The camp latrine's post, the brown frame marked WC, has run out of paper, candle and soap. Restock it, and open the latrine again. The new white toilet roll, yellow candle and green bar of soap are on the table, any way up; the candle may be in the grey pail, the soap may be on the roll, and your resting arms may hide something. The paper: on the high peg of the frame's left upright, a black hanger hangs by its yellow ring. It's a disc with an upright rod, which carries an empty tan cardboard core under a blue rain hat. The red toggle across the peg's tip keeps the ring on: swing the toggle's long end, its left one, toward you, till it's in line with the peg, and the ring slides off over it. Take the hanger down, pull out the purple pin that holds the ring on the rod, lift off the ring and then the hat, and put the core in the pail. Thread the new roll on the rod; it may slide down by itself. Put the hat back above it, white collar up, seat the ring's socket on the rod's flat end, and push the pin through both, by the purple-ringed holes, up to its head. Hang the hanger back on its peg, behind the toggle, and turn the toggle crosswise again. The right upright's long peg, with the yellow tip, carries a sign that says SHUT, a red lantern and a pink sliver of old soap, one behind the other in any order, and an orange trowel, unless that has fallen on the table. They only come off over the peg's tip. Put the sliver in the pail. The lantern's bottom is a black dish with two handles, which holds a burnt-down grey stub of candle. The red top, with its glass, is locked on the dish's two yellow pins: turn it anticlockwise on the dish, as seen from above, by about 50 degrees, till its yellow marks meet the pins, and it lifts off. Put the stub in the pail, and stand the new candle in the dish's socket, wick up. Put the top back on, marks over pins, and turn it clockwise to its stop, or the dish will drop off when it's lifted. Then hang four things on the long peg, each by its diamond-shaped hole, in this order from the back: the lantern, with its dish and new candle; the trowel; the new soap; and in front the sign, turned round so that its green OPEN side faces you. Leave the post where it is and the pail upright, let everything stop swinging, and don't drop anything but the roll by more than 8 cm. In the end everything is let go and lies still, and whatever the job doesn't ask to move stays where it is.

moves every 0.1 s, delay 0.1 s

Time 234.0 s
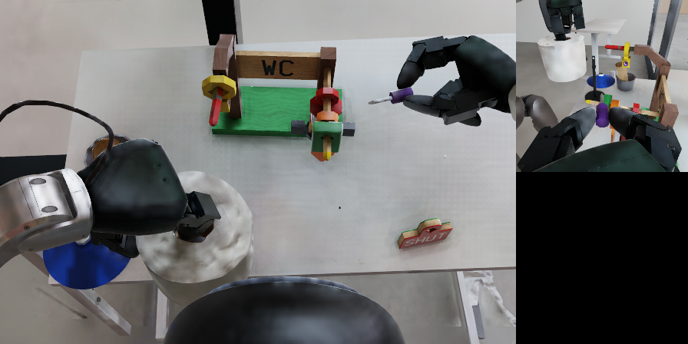C563 R538643345406525478478502598012e567617287 L470637300501597477596505529039e422599260

L489460508499492496490
L485465519499490497490
L484478527499490497490
L484488527499491497490
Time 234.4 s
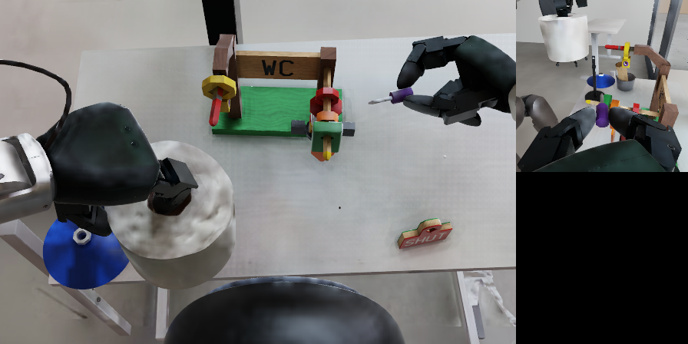C563 R538643345406525478478502598012e567617287 L466625303503597477593505535039e422597259

L485495524499492498490
L488496521500493498490
L490499517501494499490
L492502513500494499490
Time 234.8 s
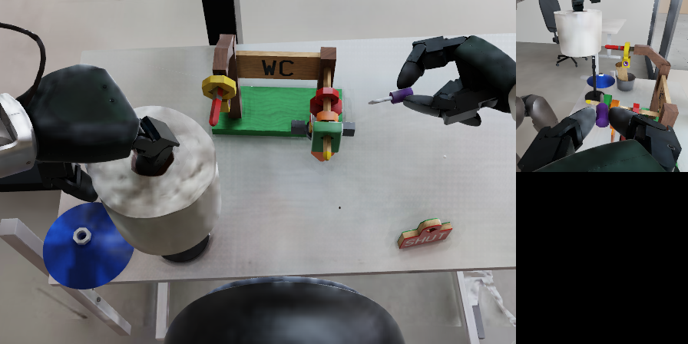C563 R538643345406525478478502598012e567617287 L462624311506597477591504542039e422599264

L493503511500495499490
L494503510500496499490
L494502509500496499490
L495502509500496499490
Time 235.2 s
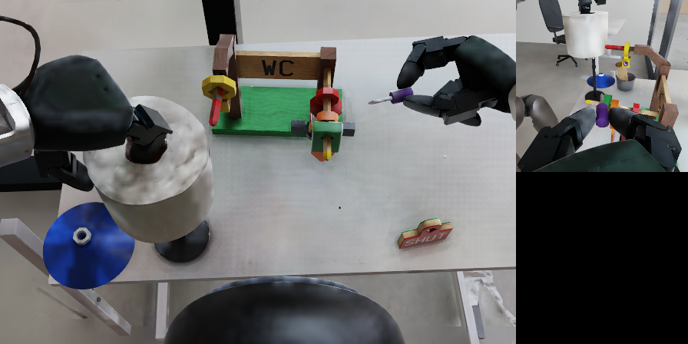C563 R538643345406525478478502598012e567617287 L461625314506597477589505545039e422600265

L495502509500496498490
L496501507500497498490
L497500504501497498490
L498499502
